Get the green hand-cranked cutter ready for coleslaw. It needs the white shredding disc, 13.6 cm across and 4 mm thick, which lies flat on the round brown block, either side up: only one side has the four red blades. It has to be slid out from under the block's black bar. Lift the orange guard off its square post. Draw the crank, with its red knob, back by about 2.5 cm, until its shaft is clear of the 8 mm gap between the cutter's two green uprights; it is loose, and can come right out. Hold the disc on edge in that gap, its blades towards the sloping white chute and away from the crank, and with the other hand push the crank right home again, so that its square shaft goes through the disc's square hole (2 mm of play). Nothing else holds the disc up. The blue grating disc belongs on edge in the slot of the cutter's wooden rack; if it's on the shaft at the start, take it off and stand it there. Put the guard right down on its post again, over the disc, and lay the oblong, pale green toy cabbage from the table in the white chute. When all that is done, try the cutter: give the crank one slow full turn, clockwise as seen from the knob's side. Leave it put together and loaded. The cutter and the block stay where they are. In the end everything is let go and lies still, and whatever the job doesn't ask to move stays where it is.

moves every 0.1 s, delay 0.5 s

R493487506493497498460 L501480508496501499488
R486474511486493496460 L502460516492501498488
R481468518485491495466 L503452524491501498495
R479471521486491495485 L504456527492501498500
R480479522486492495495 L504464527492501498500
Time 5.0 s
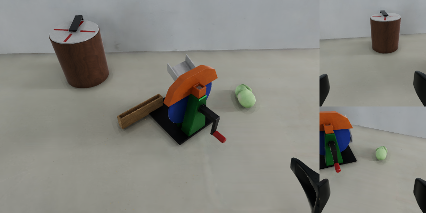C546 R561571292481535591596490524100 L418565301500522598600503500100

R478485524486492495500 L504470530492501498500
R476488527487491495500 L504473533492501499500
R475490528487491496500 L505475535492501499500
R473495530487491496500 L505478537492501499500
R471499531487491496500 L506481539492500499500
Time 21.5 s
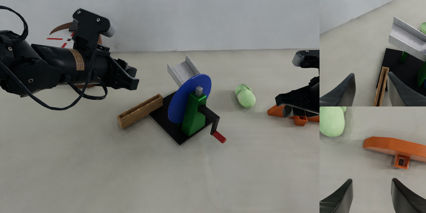C546 R577592333496592538600502504045 L480572350548554569581503441037

R468488490502484500500 L521505460502513495500
R476491492501488501500 L515503471502510496500
R473490491501487501500 L518510487505506493500
R467488489502484501500 L523519499508504490500
R469488489502485500500 L521520502508503491500
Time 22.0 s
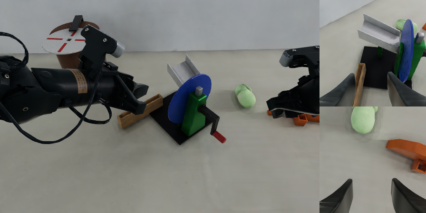C546 R568589331489591540598502521045 L488574338559551563573502431037

R467492485502484501500 L511513502505501494500
R465495481501484501500 L503504500502500497500
R465496480501484501500 L500502499
R476496486501489501500 L499503498
R481499486500492501500 L499503498
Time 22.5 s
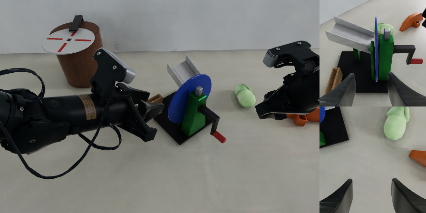C546 R557585329481589541592502539045 L497578331570542558564501423037

R483501486500494501500 L499502498
R483503486500494501500 L499502498
R485502489501495500500 L500502499
R488500492502496500500
R490499493502497501500
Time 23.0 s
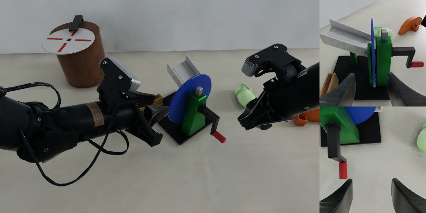C546 R546583323473588538583501556045 L499580332571538559563501422037

R491499494501497501500
R491499495501497501500
R491499495501497500500
R492499495501497500500
R495498497
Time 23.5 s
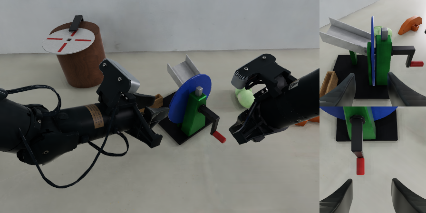C546 R541585318470588536579502562045 L499580332571538559563501423037

R497498498
R498497499
R498497499
R498497500
R498498500
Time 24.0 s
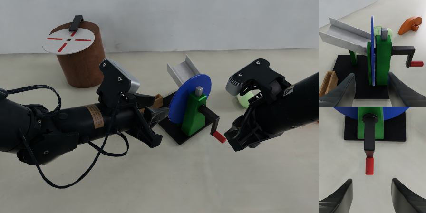C546 R538586316469588535577502564045 L499580332571538559563501423037

R499498500
hold
hold
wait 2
R496513505498500498500 L507503504
R493523508496500497500 L512505508500501499500
